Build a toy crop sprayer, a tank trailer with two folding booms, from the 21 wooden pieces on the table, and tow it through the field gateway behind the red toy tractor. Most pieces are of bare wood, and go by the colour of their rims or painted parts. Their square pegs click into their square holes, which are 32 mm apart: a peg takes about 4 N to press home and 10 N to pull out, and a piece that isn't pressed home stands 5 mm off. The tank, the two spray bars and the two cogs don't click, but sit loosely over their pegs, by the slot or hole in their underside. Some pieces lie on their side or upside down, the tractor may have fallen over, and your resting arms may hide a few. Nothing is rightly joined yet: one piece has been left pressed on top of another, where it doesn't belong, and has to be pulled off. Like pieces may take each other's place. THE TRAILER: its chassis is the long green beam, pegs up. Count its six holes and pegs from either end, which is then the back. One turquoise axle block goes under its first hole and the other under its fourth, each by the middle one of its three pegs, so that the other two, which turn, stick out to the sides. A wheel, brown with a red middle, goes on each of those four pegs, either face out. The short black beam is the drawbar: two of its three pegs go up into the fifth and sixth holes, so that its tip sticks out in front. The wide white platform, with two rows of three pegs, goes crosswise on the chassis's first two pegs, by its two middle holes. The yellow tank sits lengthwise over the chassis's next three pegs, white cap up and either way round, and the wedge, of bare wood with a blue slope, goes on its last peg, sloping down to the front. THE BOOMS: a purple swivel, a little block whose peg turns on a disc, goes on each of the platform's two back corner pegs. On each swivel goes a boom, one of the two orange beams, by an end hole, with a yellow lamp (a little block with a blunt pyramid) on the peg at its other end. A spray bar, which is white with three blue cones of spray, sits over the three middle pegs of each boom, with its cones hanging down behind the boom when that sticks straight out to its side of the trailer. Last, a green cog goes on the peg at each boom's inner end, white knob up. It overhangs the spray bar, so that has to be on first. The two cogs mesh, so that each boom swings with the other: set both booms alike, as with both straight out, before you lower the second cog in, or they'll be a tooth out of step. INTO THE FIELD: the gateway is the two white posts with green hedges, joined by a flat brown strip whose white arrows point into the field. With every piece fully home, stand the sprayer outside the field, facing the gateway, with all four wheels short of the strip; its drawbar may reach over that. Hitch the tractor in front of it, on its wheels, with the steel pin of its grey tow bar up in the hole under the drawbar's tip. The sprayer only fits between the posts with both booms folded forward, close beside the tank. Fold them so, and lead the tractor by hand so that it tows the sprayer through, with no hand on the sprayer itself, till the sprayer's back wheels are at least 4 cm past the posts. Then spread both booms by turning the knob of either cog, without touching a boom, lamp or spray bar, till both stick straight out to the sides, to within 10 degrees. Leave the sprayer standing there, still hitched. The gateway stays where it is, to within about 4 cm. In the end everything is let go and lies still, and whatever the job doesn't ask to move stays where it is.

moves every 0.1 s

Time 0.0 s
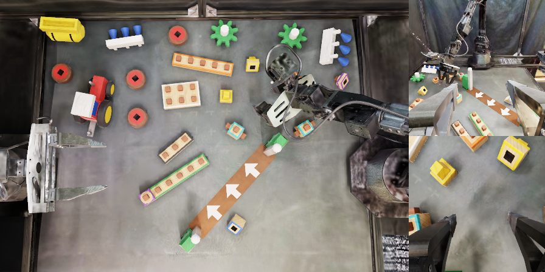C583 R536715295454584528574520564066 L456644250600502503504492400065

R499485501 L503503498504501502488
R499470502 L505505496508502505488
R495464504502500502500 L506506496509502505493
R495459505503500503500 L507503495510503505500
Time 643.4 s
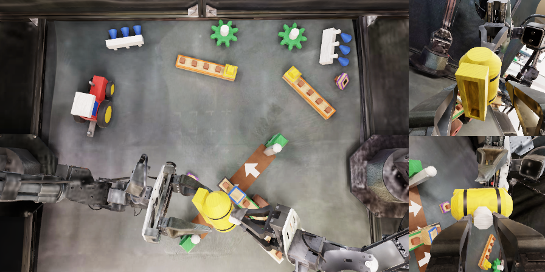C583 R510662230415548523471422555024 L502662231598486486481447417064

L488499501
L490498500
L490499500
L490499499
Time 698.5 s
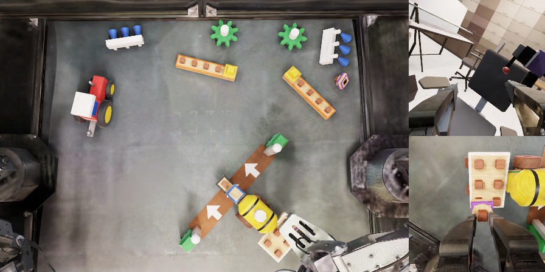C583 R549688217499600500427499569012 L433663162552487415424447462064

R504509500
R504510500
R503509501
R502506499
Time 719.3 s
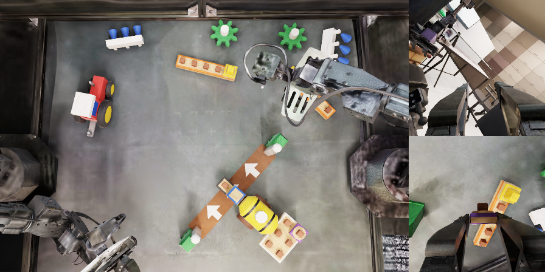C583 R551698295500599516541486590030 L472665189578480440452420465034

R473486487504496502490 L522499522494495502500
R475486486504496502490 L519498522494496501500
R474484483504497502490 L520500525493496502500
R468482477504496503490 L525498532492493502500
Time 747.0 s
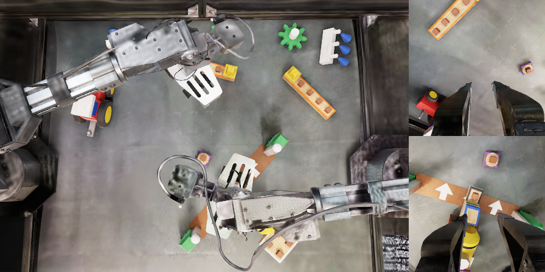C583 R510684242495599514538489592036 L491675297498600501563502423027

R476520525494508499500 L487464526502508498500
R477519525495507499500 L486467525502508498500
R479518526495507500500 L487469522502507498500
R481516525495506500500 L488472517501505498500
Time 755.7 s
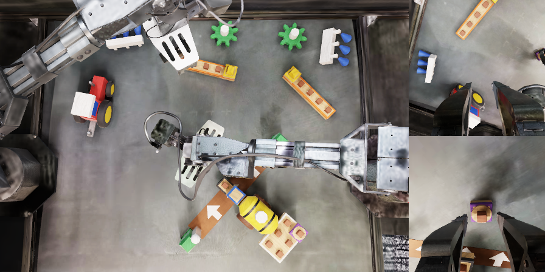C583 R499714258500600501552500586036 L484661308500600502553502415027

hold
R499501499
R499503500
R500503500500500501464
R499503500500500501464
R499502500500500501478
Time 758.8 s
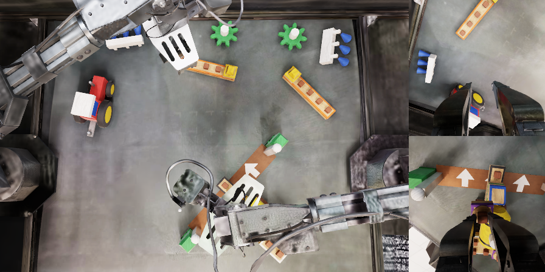C583 R514683227500600502560499580012 L484661308500600502553502415027

R525496468500503501490
R527497469500503501490
R526498470500503501490
R528499471500503501490
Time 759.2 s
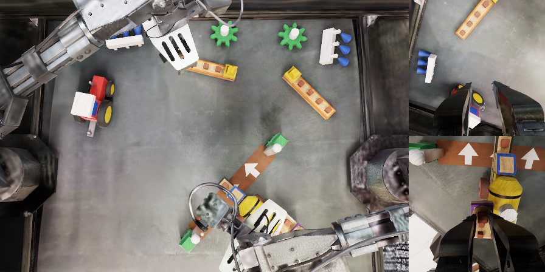C583 R524682216500600502563499578012 L484661308500600502553502415027

R530500473501504501490
R529500474500504501490
R531503475500503500490
R529503479
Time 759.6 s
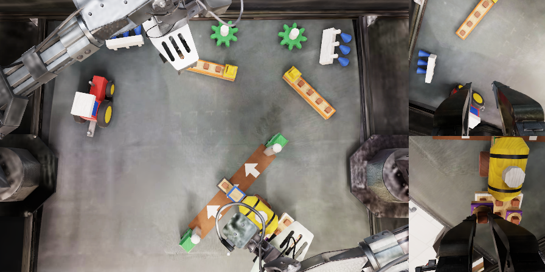C583 R534683208500600502566498575012 L484661308500600502553502415027

R526505482501503500490
R521505486
R513509491
R507512495
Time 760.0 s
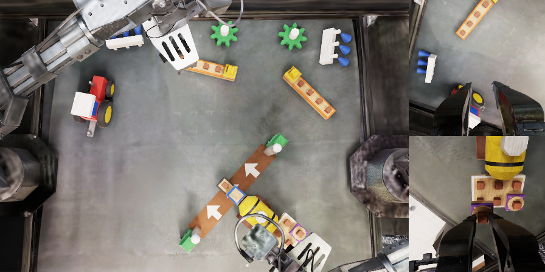C583 R541685203500600503568498574012 L484661308500600502553502415027

R503512498
R502511499
R502511498
R503512498
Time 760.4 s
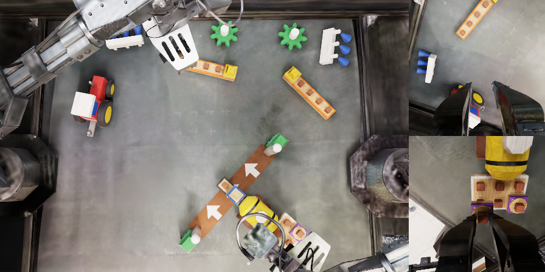C583 R541688203499600502568499573012 L484661308500600502553502415027

R502510498501501499490
R503511499
R502510498
R503509499
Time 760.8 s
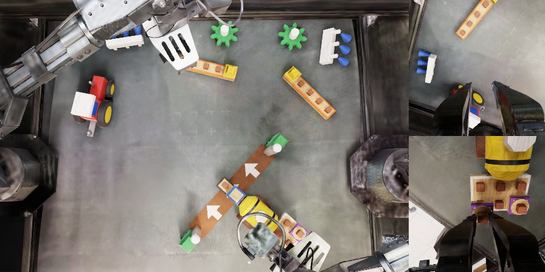C583 R542690203499600502568499573012 L484661308500600502553502415027

R500505499
R501505498
R502506499
R501505499
R500504499
R501504499
R501504499
R501505499
R501505499
R501505500
R501504499
R501503499
R501503499
R501504499
R500503500
R500503499
R501503501
R500503500
R500503500
R500503500
R500503500
R498503500500500498490
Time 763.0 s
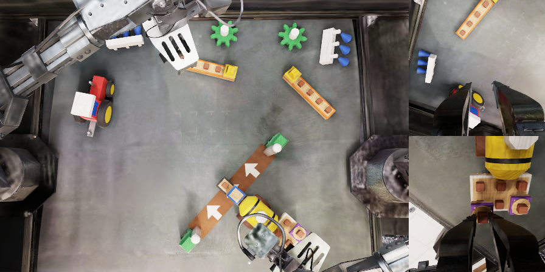C583 R542691202499600503568499573012 L484661308500600502553502415027

R496503499499500498490
R497505499
R497505501
R498507501
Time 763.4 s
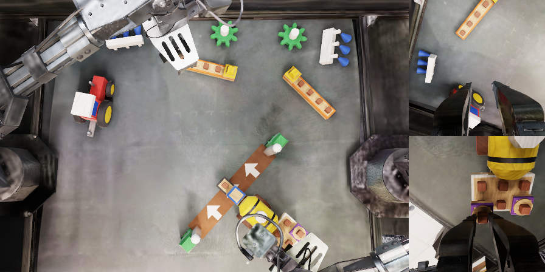C583 R542692202500600502568498573012 L484661308500600502553502415027

R500507502
R500508503
R500508502
R500508503
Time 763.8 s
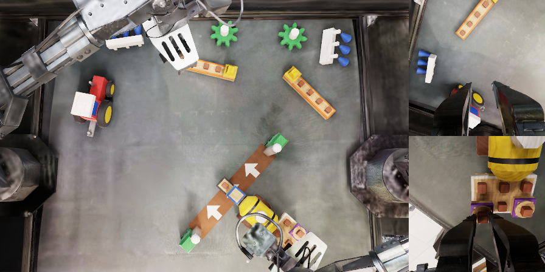C583 R542693202500600502568499573012 L484661308500600502553502415027

R500506502
R501505502
R500504502
R500503502
R500503502
R500503502
R499502502
R500503503
R499503501
R501503502
R500503502
R500503502
R499503501
R500503502
R499502502
R500502502
R499502502
R499504502501501499490
R499506502
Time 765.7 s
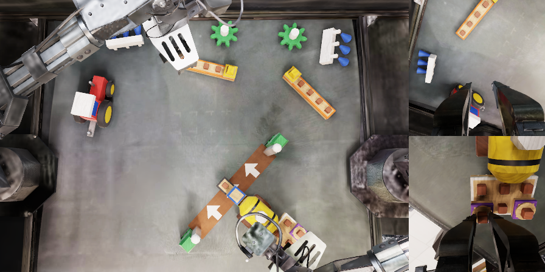C583 R542695202501600502568498573012 L484661308500600502553502415027

R499505502
R499503502
R499504502
R499503502
R500507503502501499490
R501510504502500498490
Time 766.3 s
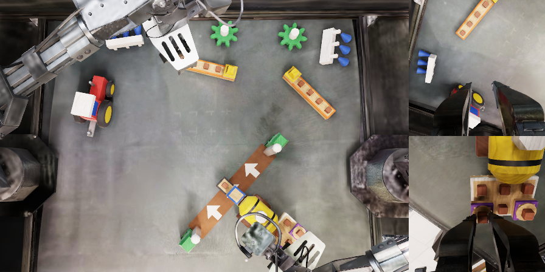C583 R542695202501600502568498573012 L484661308500600502553502415027

R503515506503501497490
R504516506503500497490
R504514506503500497490
R504512505503500497490
R503512505503501497490
R504512505503500497490
R503512505502501497490
R500504502501501499490
R497496498499501501490
R498497499
R498498499
hold
R498499500
R498499500
R498499500
R498499500
R497499500
R498498500
R498499499
R498500500
R498499500
R498499499
R497499500
hold
R497499501
R498499500
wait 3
R498499500500500500516
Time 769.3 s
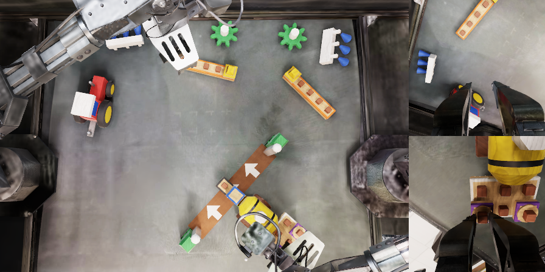C583 R542696202501600502568498573012 L484661308500600502553502415027

R499500500500500500516
R498500500500501500512
hold
hold
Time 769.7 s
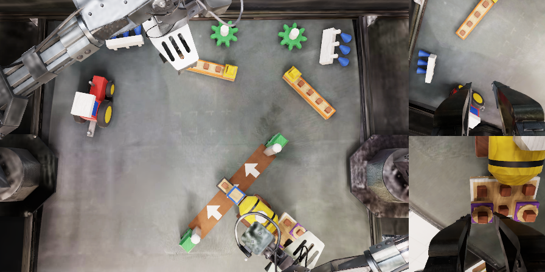C583 R542696202501600502568498573026 L484661308500600502553502415027

R498499499
R498499500
R497481501
R497464504499500501500
R494453520499500501527
R490450536499500502527
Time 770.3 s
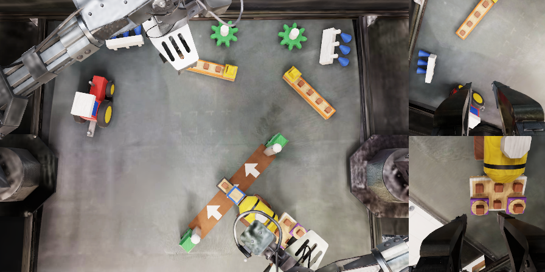C583 R541688204501600502568498573037 L484661308500600502553502415027

R491461543499501501515
R494471542
R496477538
R497482524
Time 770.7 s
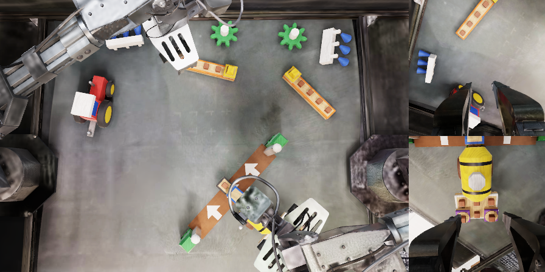C583 R538677220501600502569498572052 L484661308500600502553502415027

R500490526500501501500
R502493531
R503495540
R504499530500501499500
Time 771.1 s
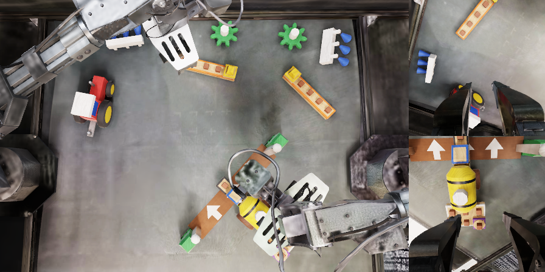C583 R537674231500600501570499571052 L484661308500600502553502415027

R506499530
R509500532
R510501540
R508501529
